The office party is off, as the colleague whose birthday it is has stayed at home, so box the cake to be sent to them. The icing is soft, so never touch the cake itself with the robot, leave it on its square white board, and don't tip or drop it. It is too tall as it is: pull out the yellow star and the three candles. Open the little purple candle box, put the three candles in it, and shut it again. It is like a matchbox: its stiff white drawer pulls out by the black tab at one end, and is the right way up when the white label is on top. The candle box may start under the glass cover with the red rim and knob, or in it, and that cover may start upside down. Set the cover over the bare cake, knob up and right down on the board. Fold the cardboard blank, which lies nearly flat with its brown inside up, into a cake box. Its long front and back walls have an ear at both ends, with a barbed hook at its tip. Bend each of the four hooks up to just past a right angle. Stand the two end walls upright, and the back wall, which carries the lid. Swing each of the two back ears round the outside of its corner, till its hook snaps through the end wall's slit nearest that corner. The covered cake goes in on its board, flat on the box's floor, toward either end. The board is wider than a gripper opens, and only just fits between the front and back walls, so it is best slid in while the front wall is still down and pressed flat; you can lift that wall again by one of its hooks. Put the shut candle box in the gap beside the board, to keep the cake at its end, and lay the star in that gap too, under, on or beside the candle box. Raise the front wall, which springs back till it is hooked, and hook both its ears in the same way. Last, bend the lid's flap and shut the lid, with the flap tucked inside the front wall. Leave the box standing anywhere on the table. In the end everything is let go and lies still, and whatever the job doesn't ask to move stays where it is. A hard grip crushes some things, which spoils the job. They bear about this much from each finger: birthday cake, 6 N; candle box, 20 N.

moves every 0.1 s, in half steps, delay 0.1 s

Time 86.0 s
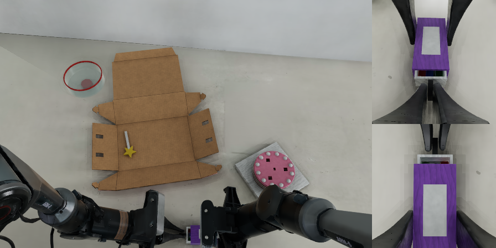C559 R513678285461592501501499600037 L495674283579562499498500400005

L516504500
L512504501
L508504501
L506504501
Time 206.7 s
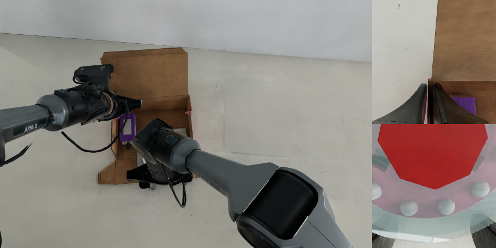C559 R489679314509600501599491512068 L451663359498585553600499506005

R505492576523516514500 L520514478494510503496
R506492558525514514500 L520514478494508503496
R506492542523516514500 L520514478496510502496
R505492528523514514500 L520514478496510502496
R506490516519512510500 L520514478494508503496
R507490507515508507500 L520514478494508503496
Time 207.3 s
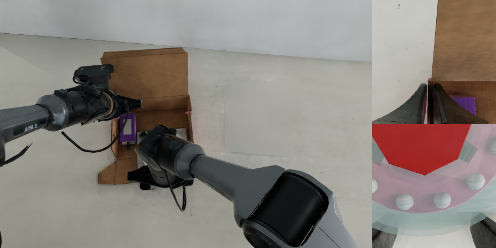C559 R489679314505600507600494508068 L451663359498585553600499506005

R506490503511506505500 L520514478494508503496
R508488499506506503500 L518514478496508502496
R506488497504504504500 L516514480496506502496
R504486496504504504500 L512512483496506500496
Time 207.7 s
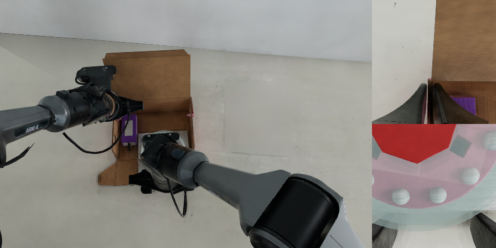C559 R489679312504599511600495505068 L453663358498585552600500504005

R502486502504502504500 L509510487
R500486500 L507510489
R500484496 L505508491
R499484494 L505508491
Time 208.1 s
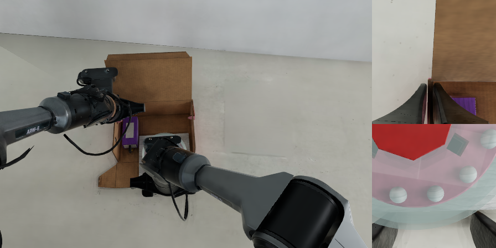C559 R490679310505599511600495505068 L453664357499586551600500503005

R497484494 L503508494
R496484498 L502504496
R496484502 L502504498
R497484506
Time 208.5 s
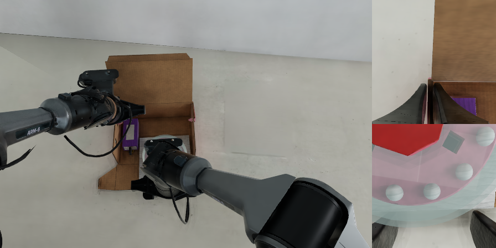C559 R491679309505599511600495504068 L454664356499586550600500502005

R497484506
R495484507
R495484507
R494486505
R496490504
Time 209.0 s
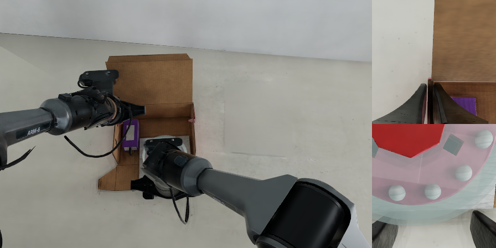C559 R491678309504599512600495504068 L454664356499586550600500502005

R498494502
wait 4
R497498506
R495496515500498500500
R494496525
